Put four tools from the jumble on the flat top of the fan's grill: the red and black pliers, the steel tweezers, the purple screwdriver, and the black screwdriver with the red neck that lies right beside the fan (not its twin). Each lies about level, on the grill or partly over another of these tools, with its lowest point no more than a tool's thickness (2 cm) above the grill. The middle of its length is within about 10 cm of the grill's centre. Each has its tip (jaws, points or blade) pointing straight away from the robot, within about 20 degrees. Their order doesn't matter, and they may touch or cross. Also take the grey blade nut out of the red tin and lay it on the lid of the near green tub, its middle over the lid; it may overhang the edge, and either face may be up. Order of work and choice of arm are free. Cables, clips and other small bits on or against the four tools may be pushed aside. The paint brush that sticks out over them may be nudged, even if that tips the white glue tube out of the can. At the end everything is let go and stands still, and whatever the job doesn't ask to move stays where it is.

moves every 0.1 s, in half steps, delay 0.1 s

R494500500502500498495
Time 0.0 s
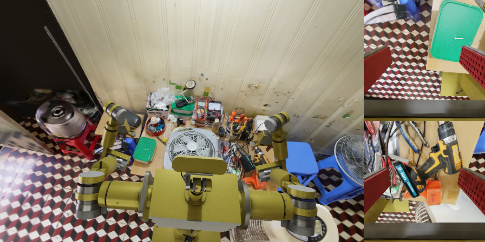C556 R623787384499600497600501493085e632757340 L410783403501600504600499494084e396756358

R482500505502500496495
R467500508503496492485
R455498511507496487488e485498509
R437500515511494481474e473498514
R427502515512492475483
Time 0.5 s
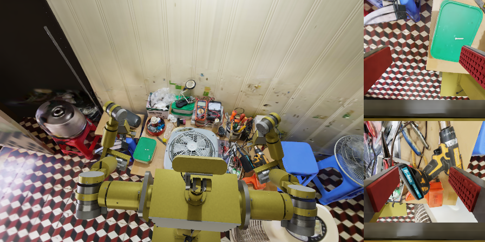C556 R615787385511599502599489495061e627758342 L410783403501600504600499494084e396756358

R413518520512492473474
R409534523510492471487
R417554520506494475491
R427568519505496480500
R445562516503498484500
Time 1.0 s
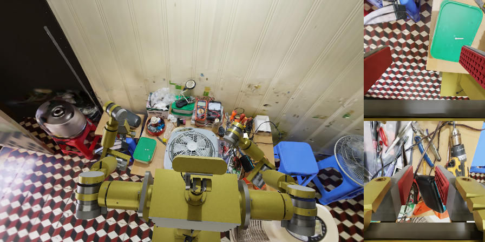C556 R595798391534593511594466498031e615758344 L410783403501600504600499494084e396756358

R455550513501498488500
R469534508501498492500
R478520504502500494500
R488508503
R492500503
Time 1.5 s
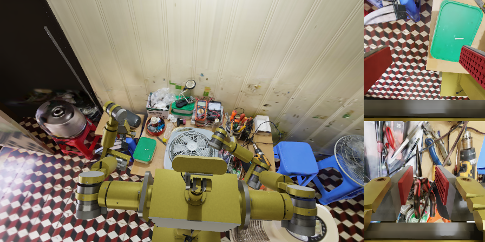C556 R589807393542590512591458498031e608759344 L410783403501600504600499494084e396756358

R494500502
R494500500
hold
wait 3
R502512502
R506524504
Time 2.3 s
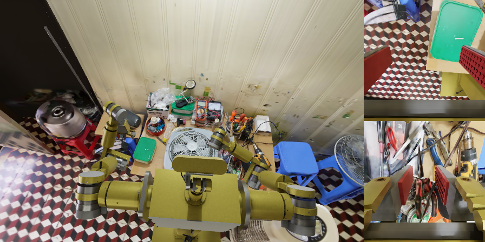C556 R588807393541590513591459498031e609760343 L410783403501600504600499494084e396756358

R514542503
R520558505500498502500
R524562504e514530467
R524562504e504530466
R514548499
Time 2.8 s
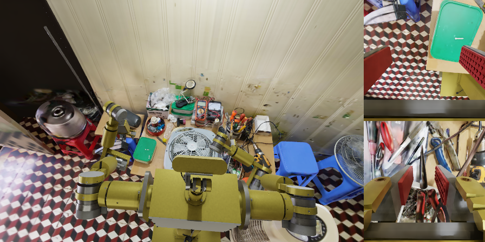C556 R592822395540591514592460499031e612764339 L410783403501600504600499494084e396756358

R512534499
R506516502500500500469
R502504500500500500469
R500500500500500500480e492504495
R500500500500500500489
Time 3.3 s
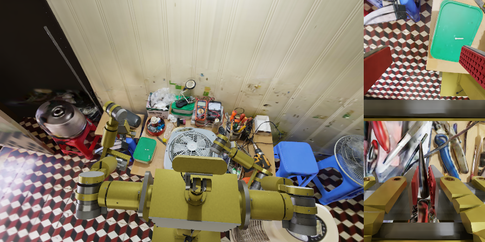C556 R594825396540591514591460499012e613766336 L410783403501600504600499494084e396756358

R500502498498500500489
R500500500500500500489
hold
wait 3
R494492504502500504490
R489482511506498506490
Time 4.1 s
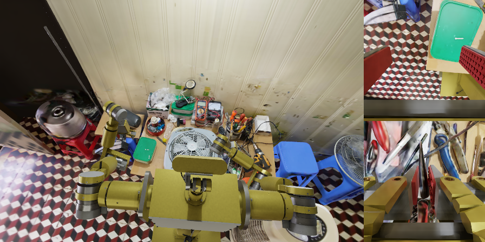C556 R593825396539591514592460499012e613767334 L410783403501600504600499494084e396756358

R483484513507498520490
R479492510506498534490
R477494510507496542490e537524457
R473492512507496548490e538526449
R457484517513492545490
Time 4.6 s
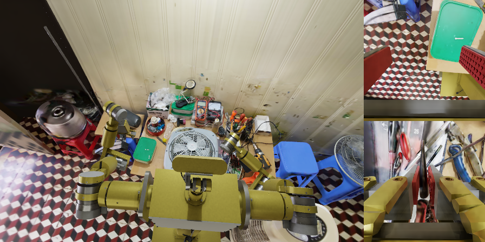C556 R586822399508597521600492500011e619770329 L410783403501600504600499494084e396756358

R445476522519486541490
R439470518520484523490
R443464518519484507490
R447434514514486499490
R461408509508492493490
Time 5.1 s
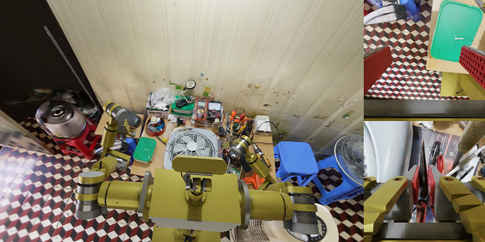C556 R572812404487593535599508514011e621771325 L410783403501600504600499494084e396756358

R457390511502500494490
R457390509498508494490
R433404515498512494490
R407426519498512494490
R393462520496514494490
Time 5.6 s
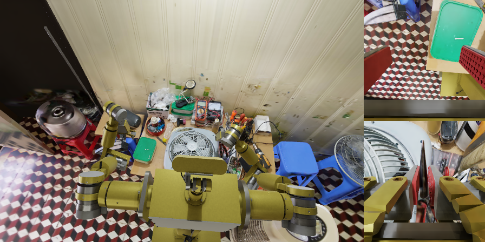C556 R557788407496594534600502507011e603759342 L410783403501600504600499494084e396756358

R389492520496516494490e425436542
R399508513498508496490e452446534
R417514512
R446520506
R472520500
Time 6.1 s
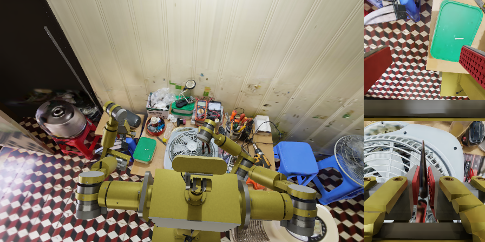C556 R533790410500595532600500500011e588748349 L410783403501600504600499494084e396756358

R488522499e515494509
R498522500e523496512
R504512504
hold
hold
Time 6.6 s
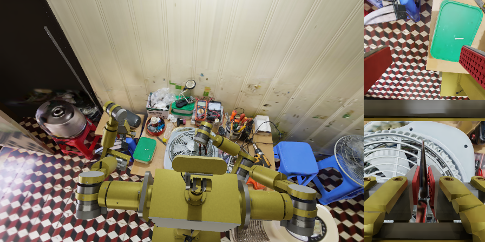C556 R531794410501595532600499500011e588747350 L410783403501600504600499494084e396756358

hold
R500500500500500500516
R500500500500500500516
R500500500500500500515
R500500500500500500506
hold
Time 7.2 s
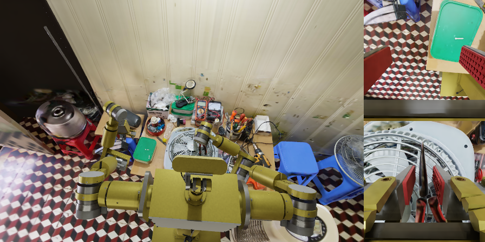C556 R531793410501595532600499500025e588747350 L410783403501600504600499494084e396756358

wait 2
R502488496
R501476492
R509452483498504500500
R518432475498506500500
R559460478492516499500e524480520
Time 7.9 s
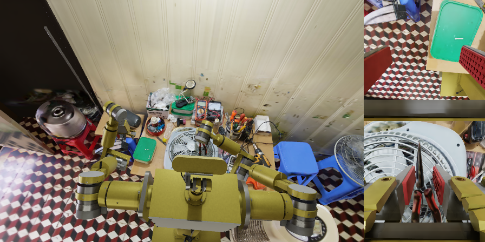C556 R535785407503595531600498497025e589745352 L410783403501600504600499494084e396756358

R597492485484526497500e550488522
R616502492482528495500
R612504490482528495500
R611506488482530495496
R609506488484530495500e565494513
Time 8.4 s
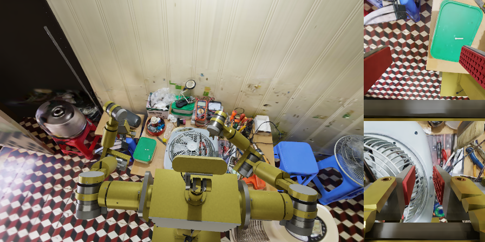C556 R559784403511598515597493475025e597744355 L410783403501600504600499494084e396756358

R605528486482530495500e573498509
R604546491482530495500
R572576491486524497500
R542598493492518499500
R529610492494516500500
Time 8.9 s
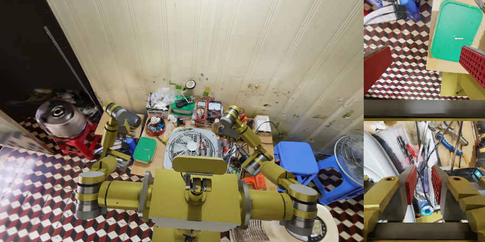C556 R583799400515599496586485452021e612747353 L410783403501600504600499494084e396756358

R522612492494514500500e528532474
R518602493492512499500e521522480
R516592493494510498500
R510564495496508500500
R508540495
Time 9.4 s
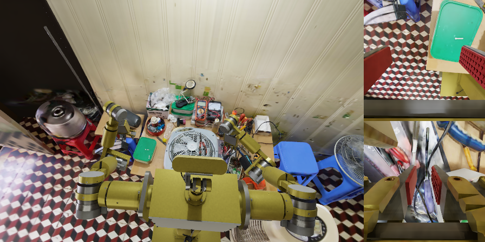C556 R587824398514598490581483444021e616754348 L410783403501600504600499494084e396756358

R502516500
R502504500
hold
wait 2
R502508500
R506514500
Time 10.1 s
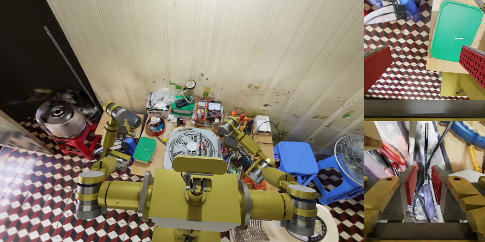C556 R587826399514599490581483443021e617756347 L410783403501600504600499494084e396756358

R510526499
R512538499500502500500
R508530497
R506520496
R502510498
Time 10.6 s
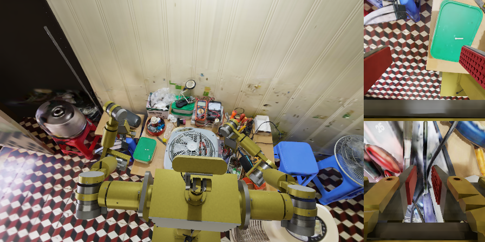C556 R589833399514599490580483443021e618757345 L410783403501600504600499494084e396756358

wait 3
R500502500
hold
R500502500
R500504500
hold
R502502500
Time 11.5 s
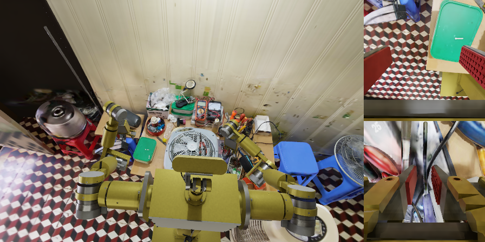C556 R590834398514599490580483442021e618757345 L410783403501600504600499494084e396756358

R502502500
R500504500
R500504500
R502504500
hold
R500502500
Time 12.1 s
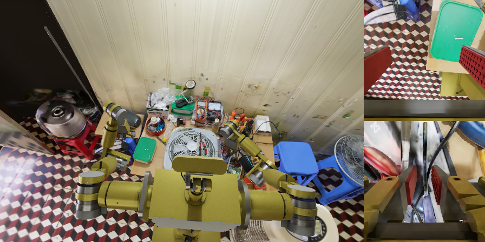C556 R590835399514599490580483442021e618757345 L410783403501600504600499494084e396756358

R500502500500500498480
R500502500500500498480
R500502500500500500489
R498502498500500500494
R500498498500500500494
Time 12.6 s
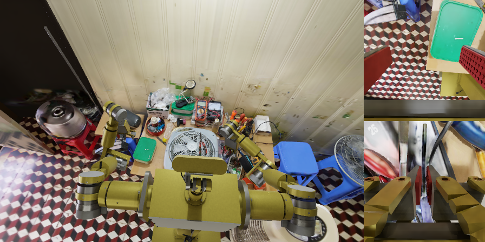C556 R591835399515598490580482442007e618757345 L410783403501600504600499494084e396756358

R500500500500500500494
hold
hold
hold
hold
R500488502504498498495
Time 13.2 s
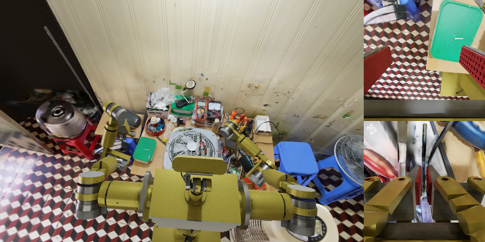C556 R591835398515598490580482442007e618758345 L410783403501600504600499494084e396756358

R500476504506496498495
R503464508510494495495
R505454510514494495495
R503442510516488501495
R499434510516484505495
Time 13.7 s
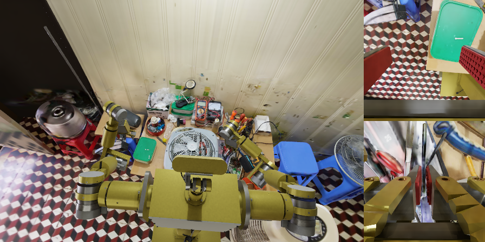C556 R590824400517599501583486446007e621758344 L410783403501600504600499494084e396756358

R501424508515478511495
R498416506511470517495
R494406502505472514495
R490392501501476510495
R472390502496478506495
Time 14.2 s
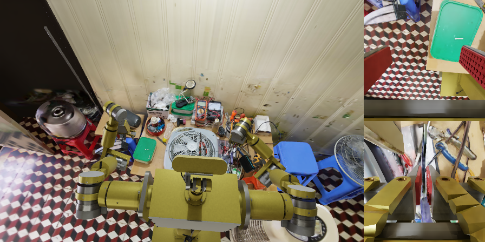C556 R590801401505599510594498467007e626753346 L410783403501600504600499494084e396756358

R456392503494480504495
R420428510492484505495
R395462514492490505495e415456538
R382484511492490505495e414460530
R381496513492490505495
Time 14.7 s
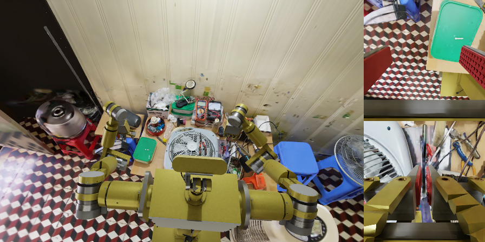C556 R569785403500600504598501480007e612740357 L410783403501600504600499494084e396756358

R381498513492490503495
R380498511492490503495
R380500511490490503495e431424523
R384506510490492503495e433412519
R405514511
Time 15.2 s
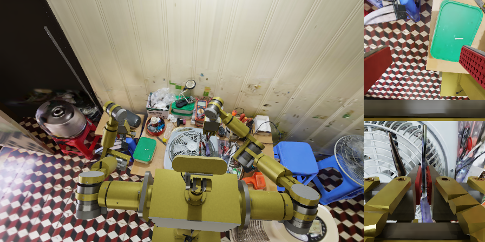C556 R537786406497600495599503488007e593725363 L410783403501600504600499494084e396756358

R416524506
R450526504
R482522507
R494520504
R502520504
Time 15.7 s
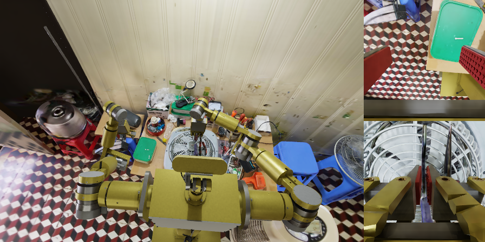C556 R523792407497600495599503489007e585710365 L410783403501600504600499494084e396756358

R502514500
R500506500
hold
hold
hold
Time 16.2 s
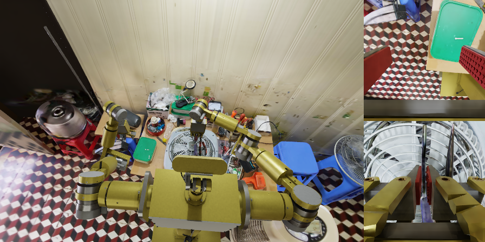C556 R523793407497600494599503489007e585710365 L410783403501600504600499494084e396756358

hold
R500500500500500500515
R500500500500500500515
R500500500500500500513
hold
hold
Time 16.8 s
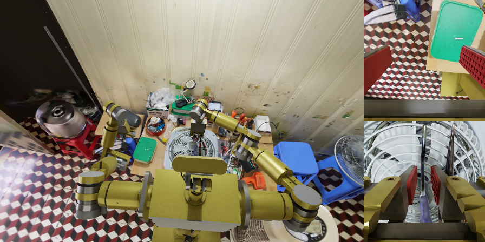C556 R523793407497600494599503489019e585710365 L410783403501600504600499494084e396756358

hold
hold
R502484500
R500470500
R518448501504504500500
R536430499506508498500
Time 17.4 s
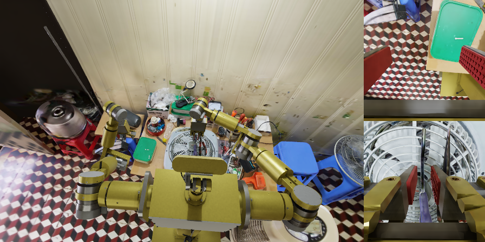C556 R525787407497600496599502488019e589711365 L410783403501600504600499494084e396756358

R578460492514520493500e573552509
R607494480519530491500e596598499
R616514474518530493500
R619512475520530493500
R619510477519532491500e566584471
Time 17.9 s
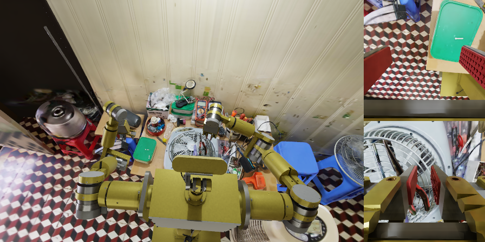C556 R550783402505599511593500463019e609724365 L410783403501600504600499494084e396756358

R619510475517532491500e547594460
R607530478518532493500
R601546487519530491500
R580580500510518493500e542580445
R555604514500506498500e528584438
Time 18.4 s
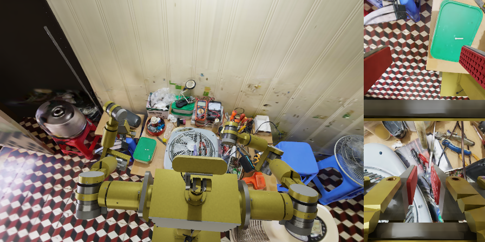C556 R579793399518595524581500441019e624743355 L410783403501600504600499494084e396756358

R539614517498508500500
R534614522500508500500
R530608524e502554450
R526598524e486554451
R511572513
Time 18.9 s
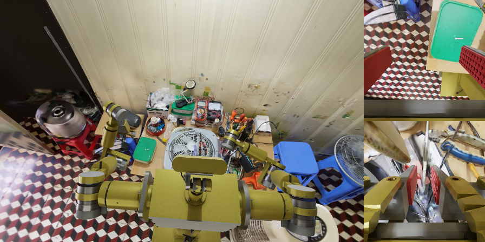C556 R587819405519595523578500438019e628757343 L410783403501600504600499494084e396756358

R511542507
R504518506e487516485
R502504502e485514489
R496502498
hold
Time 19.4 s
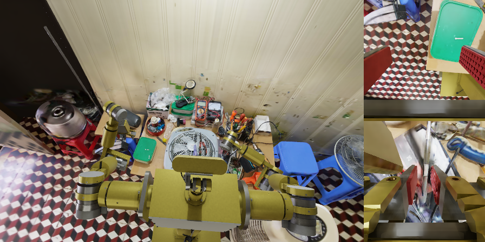C556 R588827407519595523578500437019e626762339 L410783403501600504600499494084e396756358

hold
R504506500
R506514502
R508528503498502500500
R510538505e480522477
R508532505e476524476
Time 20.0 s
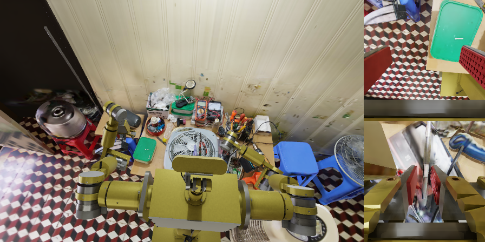C556 R590832408519596522578499437019e626763338 L410783403501600504600499494084e396756358

R502524500
R502510500
hold
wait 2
R500502502
hold
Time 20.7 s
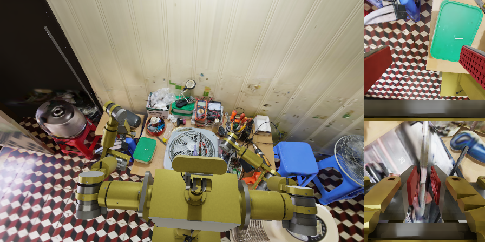C556 R590835408519596522577499437019e624766335 L410783403501600504600499494084e396756358

R500502500
R500504502e487510491
R500504502e485510489
R498504498
R500500500
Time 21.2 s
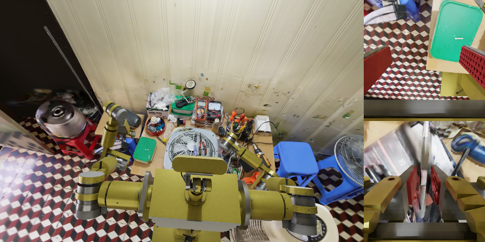C556 R591835409519596522577499437019e622766334 L410783403501600504600499494084e396756358

hold
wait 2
R500502500500500500495
R500502500500500500495
R500502500500500500495
R500502500500500500495
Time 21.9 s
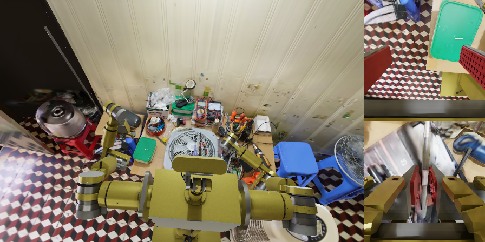C556 R590835409519596523577500437014e622767334 L410783403501600504600499494084e396756358

R500500500500500500495
R500500500500500500495
R500500500500500500495
R500500500500500500495
R498488496500500500495
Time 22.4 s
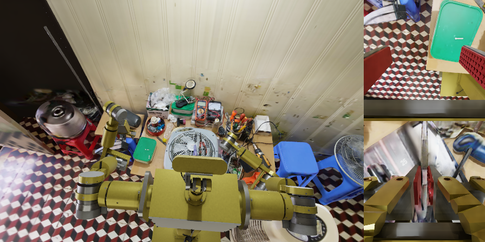C556 R590835409519596523577500437009e622766334 L410783403501600504600499494084e396756358

R496472494500500500508
R489452489
R487436485
R480414477
R476396472e461494515
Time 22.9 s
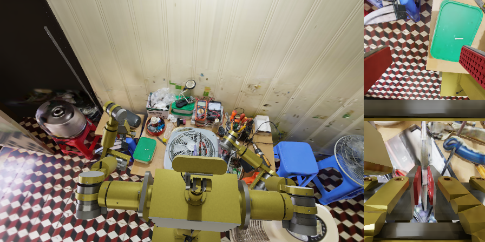C556 R589821405520596522577499436009e619765336 L410783403501600504600499494084e396756358

R468388476500496502500e452486524
R461388481500490504500
R455388489498484504500
R451388493498482502500
R426410497500476506500
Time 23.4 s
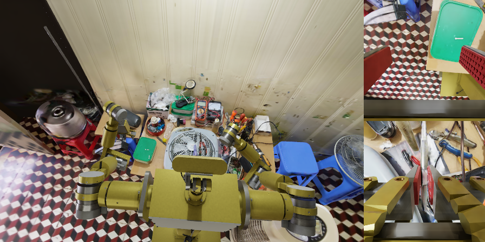C556 R579792399516596522583498444009e608758344 L410783403501600504600499494084e396756358

R402432497501470510500
R392466498501470510500e466462527
R380490499501470510500e471470520
R383498496501470508500
R377498497501468510500
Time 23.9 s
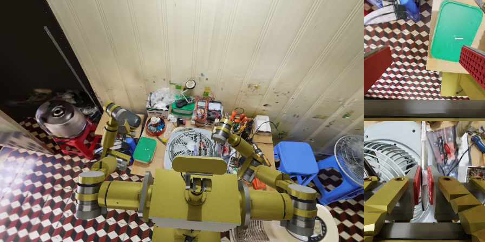C556 R553784399502597524594506466009e598750351 L410783403501600504600499494084e396756358

R381500497501470510500
R383498496501470510500e471468514
R381504497501472508500e471464516
R386510500502476506500
R398518501500486504500
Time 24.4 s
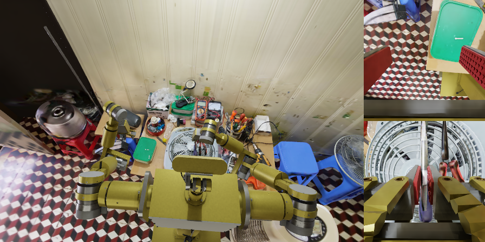C556 R517785398486596523599515496009e589742354 L410783403501600504600499494084e396756358

R412526504
R450524506
R476522506
R490522501
R498522502
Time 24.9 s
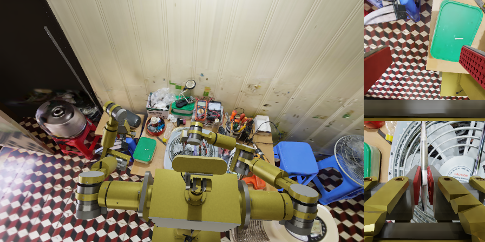C556 R503791399485596523599516498009e584734357 L410783403501600504600499494084e396756358

R500512500
hold
hold
hold
R500500500500500500514
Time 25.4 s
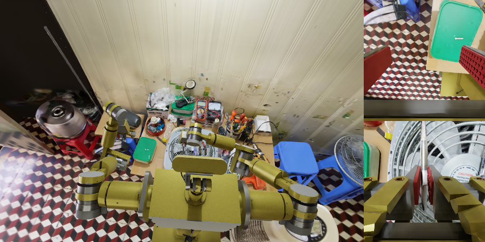C556 R503793398484596522599516498009e584734357 L410783403501600504600499494084e396756358

R500500500500500500511
R500500500500500500508
hold
hold
hold
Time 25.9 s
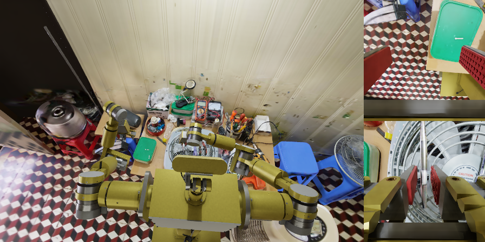C556 R503793398484596522599516498019e584734357 L410783403501600504600499494084e396756358

R502486498
R504472494
R517450489498510500500
R531434486496518500500
R562458492490554497500
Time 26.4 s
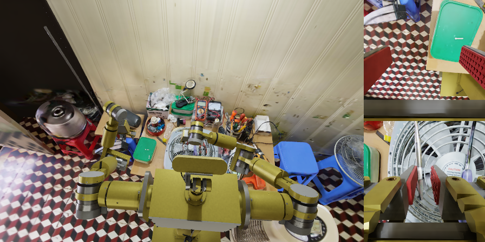C556 R508784396487597522598515491019e585732358 L410783403501600504600499494084e396756358

R590488498482590495500
R604498498477600494500
R608500498475602494500
R604502500478602498500
R606504500480606499500
